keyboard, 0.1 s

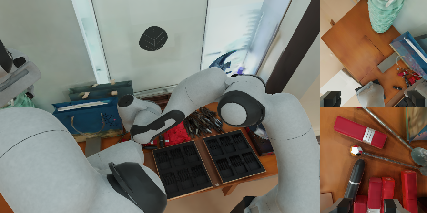R -112 906 568, 9 100 3, -14 -1 99, 34. L -414 458 395, 0 100 0, 48 0 88, 78. Camera 965, 0 76 65, 100 0 0

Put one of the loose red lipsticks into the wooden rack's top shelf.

R> a1 f4 w1
